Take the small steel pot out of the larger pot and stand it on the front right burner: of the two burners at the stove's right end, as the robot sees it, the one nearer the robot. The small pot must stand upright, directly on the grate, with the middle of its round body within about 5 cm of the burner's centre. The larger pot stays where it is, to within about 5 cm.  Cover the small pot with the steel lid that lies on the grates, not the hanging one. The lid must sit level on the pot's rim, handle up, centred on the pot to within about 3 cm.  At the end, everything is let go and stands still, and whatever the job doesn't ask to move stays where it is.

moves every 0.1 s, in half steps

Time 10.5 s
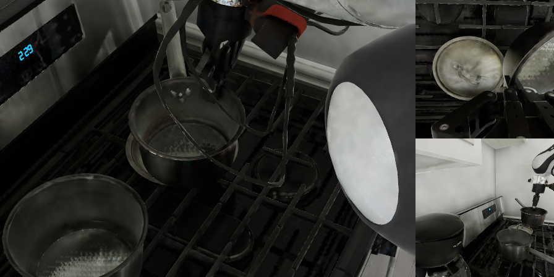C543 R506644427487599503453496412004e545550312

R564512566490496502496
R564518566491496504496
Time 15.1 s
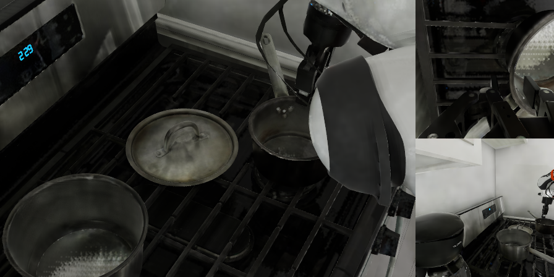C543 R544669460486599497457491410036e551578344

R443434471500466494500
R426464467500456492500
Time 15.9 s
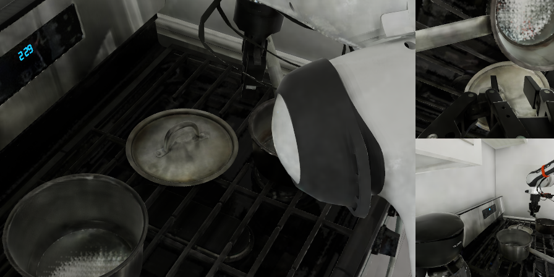C543 R520664455492600496498496400037e543576341

R422488468506448490505
R422488470506448492500
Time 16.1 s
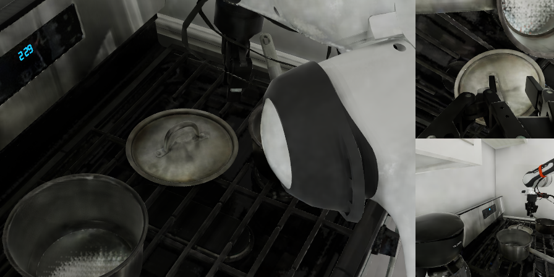C543 R511663453494600496514497401041e540576340

R427490473506450492500
R438490477506456492500
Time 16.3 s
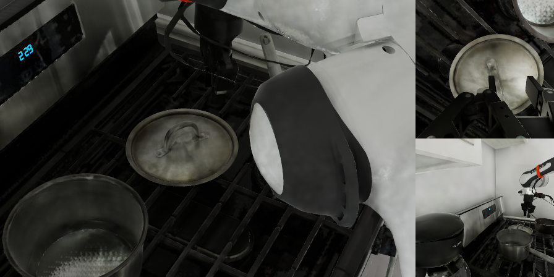C543 R505663452496600497526498404042e538576339

R451490479504462493500
R471490485502474493500
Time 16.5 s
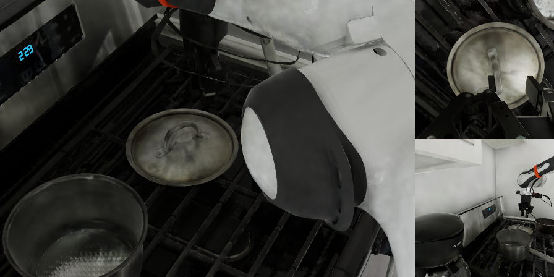C543 R500663451497600498535499406042e537576339

R478490487503480495500
R483490490503482495500
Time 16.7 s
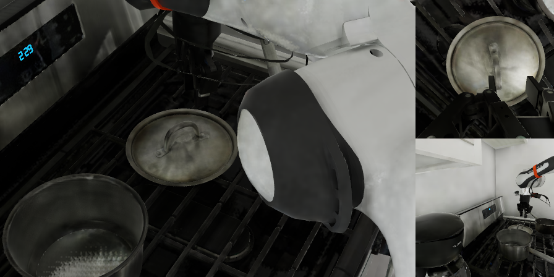C543 R498663450497600498539499408042e536576338

R483490490503482495500
R481490490503484495500
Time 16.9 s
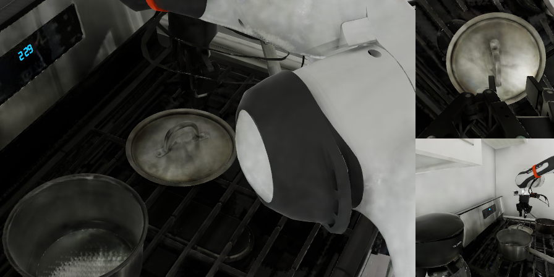C543 R497663450497600498542499409042e536576338

R481490490503484495500
R483492492503486495500
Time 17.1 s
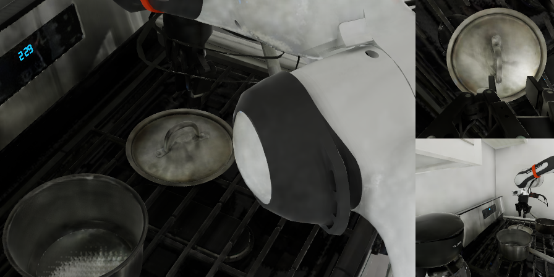C543 R495663449498600498545500411042e535576338

R484492494505486495500
R486494493505488495500
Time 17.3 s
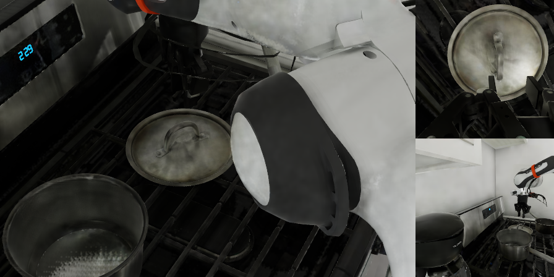C543 R494662449498600499548500412042e535576338

R492494494503490495500
R496494493501494496500
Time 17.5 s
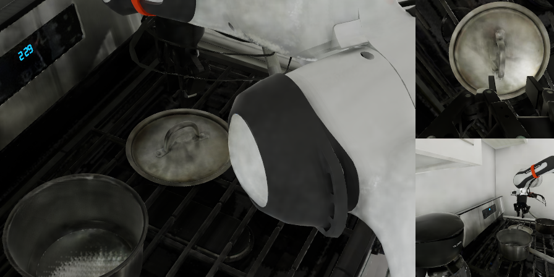C543 R493662449498600499549501413042e534576338

R503494495501496496500
R505494495501496496500
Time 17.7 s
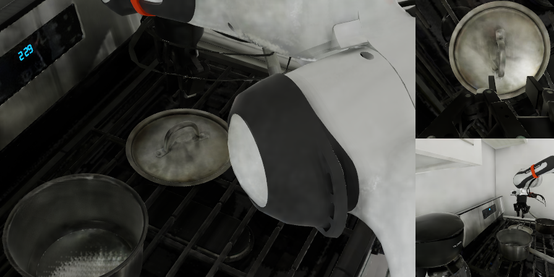C543 R492662449498600499550501413042e534576338

R505494495501496496500
R503494495501496496500
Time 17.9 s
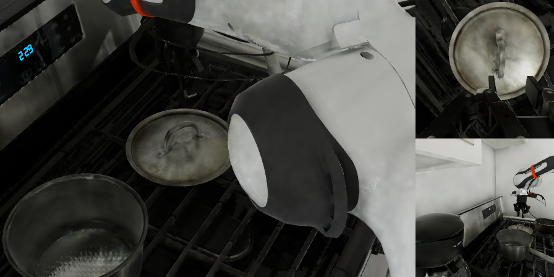C543 R493662449499600500550500414042e534576338

R503494495
R500494494
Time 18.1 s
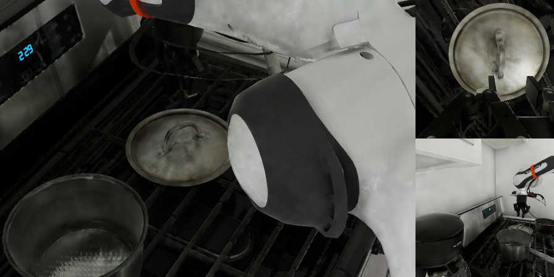C543 R493662449500600500551500414042e534576338

R500494494
R500496494
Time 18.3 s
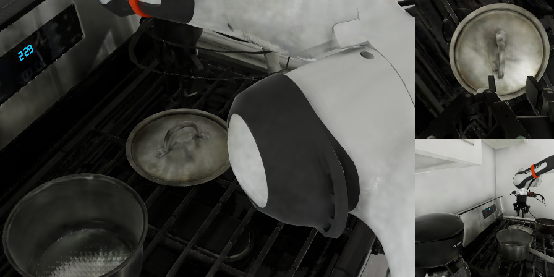C543 R493662449500600500551500414042e534575337

R502498493
R502502493
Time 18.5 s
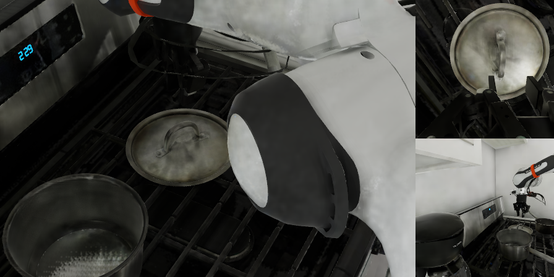C543 R493661449500600501551501414042e534575337

R502502493
R502502493
R503502495
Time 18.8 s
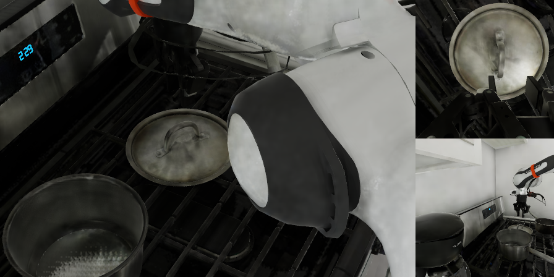C543 R493662449500600500551500414042e534575337

R503500495
hold
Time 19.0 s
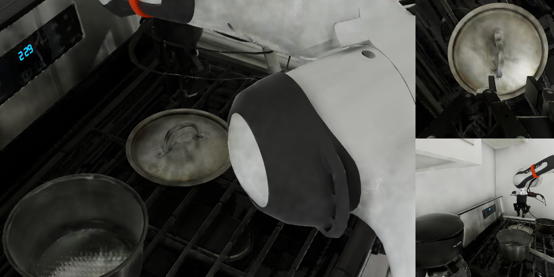C543 R493662448500600500551500414042e534575337

hold
hold
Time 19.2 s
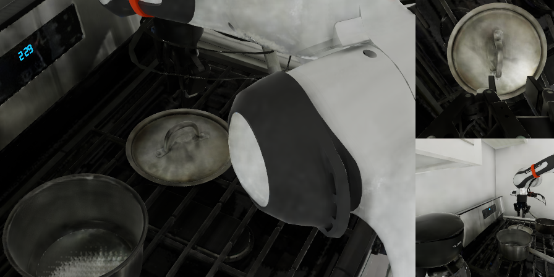C543 R493662448500600500551500414042e534575337

hold
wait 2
R499530504
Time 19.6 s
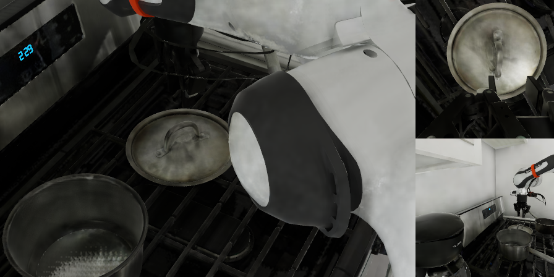C543 R493662448500600500551500414042e534575337

R500560508
R499578513
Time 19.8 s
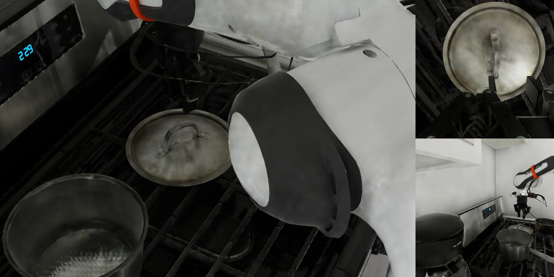C543 R494665447501600498551498414042e534575337

R496592517
R495596520
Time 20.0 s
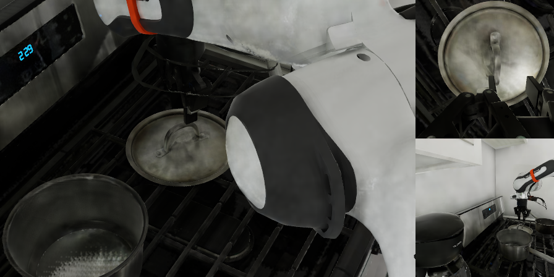C543 R494669447501600498551498414042e534576338

R495584520
R495572520
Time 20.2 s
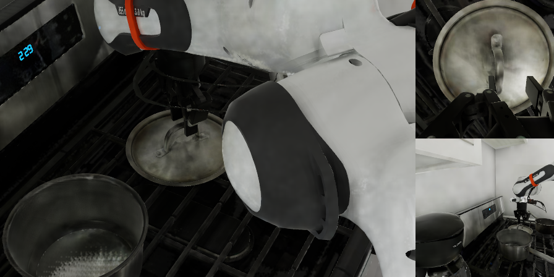C543 R494677447501600498551498414042e533579339

R495554520
R495540520
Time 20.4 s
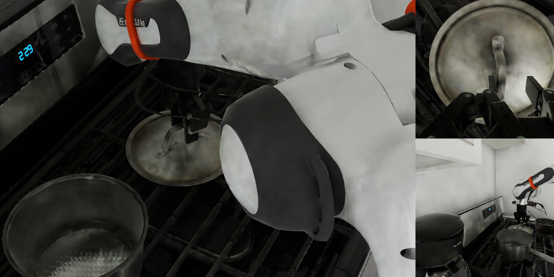C543 R494680447501600498551497414042e533580340

R495528520
R495522520
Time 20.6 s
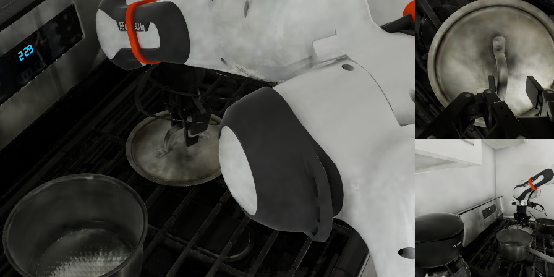C543 R494682447501600498551497414042e533581340

R495518520505500503460
R494514518505500503460
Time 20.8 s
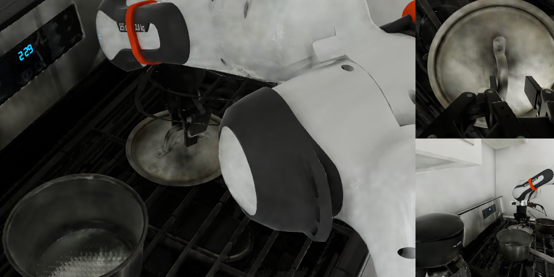C543 R494682447501600498551498414034e533581340

R494514518505500503461
R494514518505500503472
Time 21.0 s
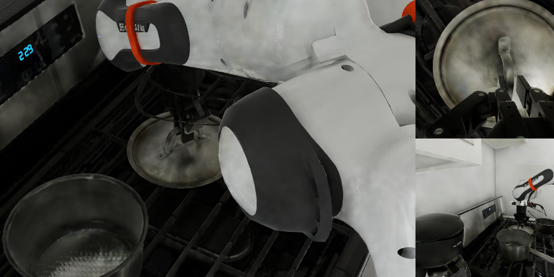C543 R494682448501600499551499414015e533581340

R496514516502500501481
R497514513502500501490
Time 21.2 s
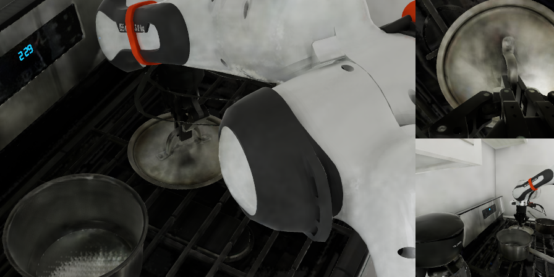C543 R493682448501600499551499414010e533581340

R499514513502500501490
R499514513502500501490
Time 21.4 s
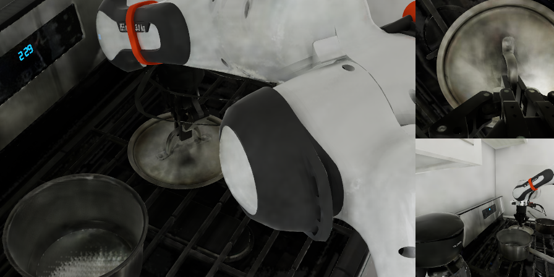C543 R493682448501600499551499414010e533581340

R499514511
R499514511
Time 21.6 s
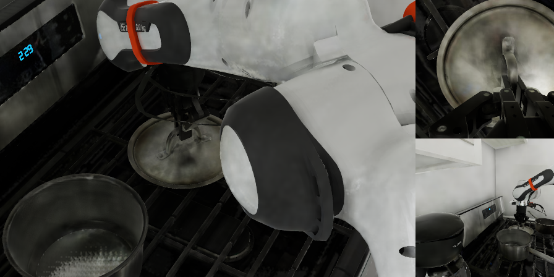C543 R493682448500600500551499414010e533581341

R499514511
R498514509
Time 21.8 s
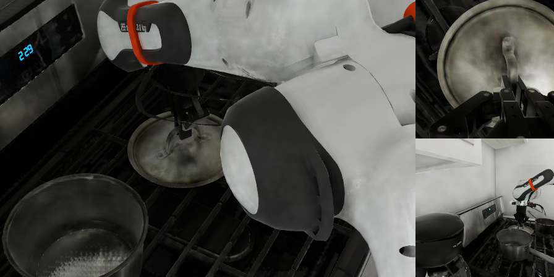C543 R493682449500600500551500414010e533581341

R500484506
R499456504
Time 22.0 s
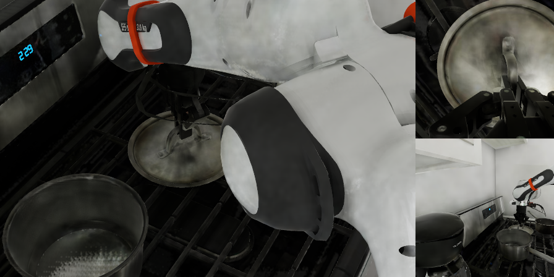C543 R493682449500600500551500414010e533581341

R499412502
R499368502
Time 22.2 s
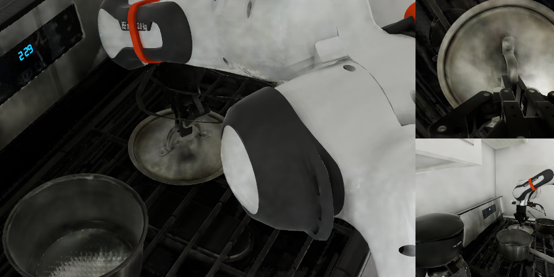C543 R493680450500600501551501414010e533581341

R497328497
R499348490
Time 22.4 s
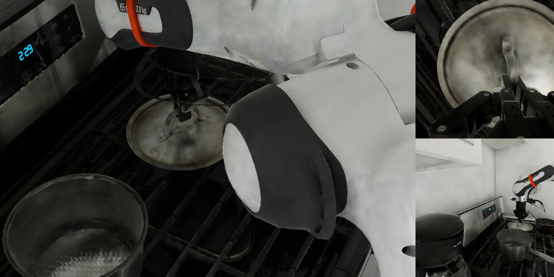C543 R493672451500600502552501414010e534580340

R500340484
R501382481
